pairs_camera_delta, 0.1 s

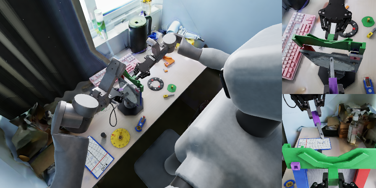R -28 -85 728, -68 72 -14, -71 -61 35, 16. L -92 -12 610, 26 -22 94, 85 51 -12, 13. Camera 798, 0 -52 -85

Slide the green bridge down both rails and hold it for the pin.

R: position x=+0 y=+3 z=+3 rotation rx=-0.3 ry=+0.1 rz=+0.0 grip=-16 | L: position x=+0 y=+0 z=+0 rotation rx=+0.1 ry=+0.0 rz=+0.0 grip=-13
